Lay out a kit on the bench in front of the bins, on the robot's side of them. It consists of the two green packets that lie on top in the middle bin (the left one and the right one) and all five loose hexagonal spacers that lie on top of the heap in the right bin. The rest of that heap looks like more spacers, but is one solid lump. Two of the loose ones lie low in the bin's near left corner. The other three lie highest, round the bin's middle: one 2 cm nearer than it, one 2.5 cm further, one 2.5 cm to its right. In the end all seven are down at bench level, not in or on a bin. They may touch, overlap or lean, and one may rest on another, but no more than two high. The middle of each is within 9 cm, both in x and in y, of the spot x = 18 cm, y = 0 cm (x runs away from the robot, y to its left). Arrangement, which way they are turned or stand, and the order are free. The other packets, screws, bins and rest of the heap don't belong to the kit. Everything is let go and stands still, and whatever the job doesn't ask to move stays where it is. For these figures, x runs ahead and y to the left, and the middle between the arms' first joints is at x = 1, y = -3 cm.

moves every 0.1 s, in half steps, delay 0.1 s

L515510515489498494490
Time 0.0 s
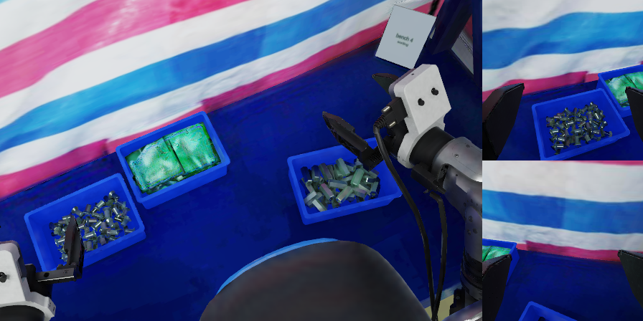C568 R535646332439531573578507562082e572655266 L444650289491530595600499509082e468660224

L530522532479496489490
L560540557460494478476
L579560572445492471480
L597572582437494469477
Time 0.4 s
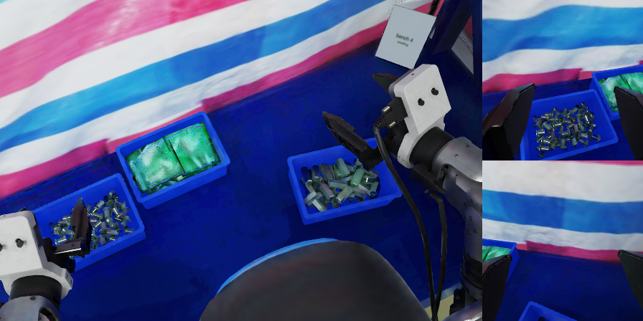C568 R535646332439531573578507562082e572655266 L449653297489542590599493515059e467659235

L611574580438498464486
L620568594442498464487
L618570593445500468493e528454592
L589568580453494482500e514452567
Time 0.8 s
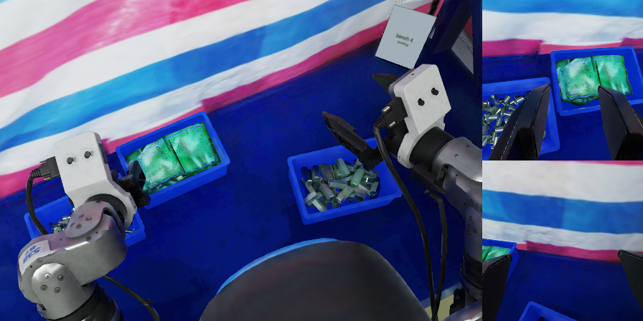C568 R535646332439531573578507562082e572655266 L467663313499569572595478522036e471653255

L579564577460492485500
L563546561473494490500
L539532541482496495500
L515514522494498499500
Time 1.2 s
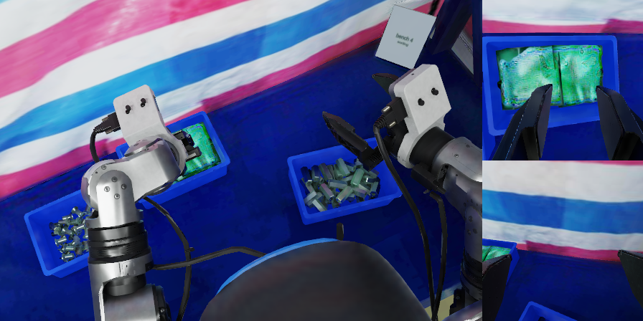C568 R535646332439531573578507562082e572655266 L480672325504584555592475531035e474646265

L509498514
L504488509
L504486509
L504486509
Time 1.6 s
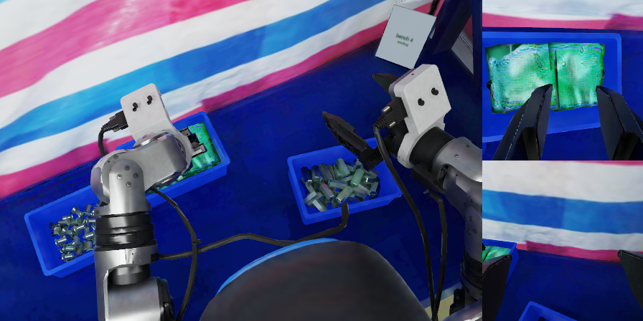C568 R535646332439531573578507562082e572655266 L481675326504585552591476533035e475644267

L504486509
L503488506
L504490505
L503494504
L501494503
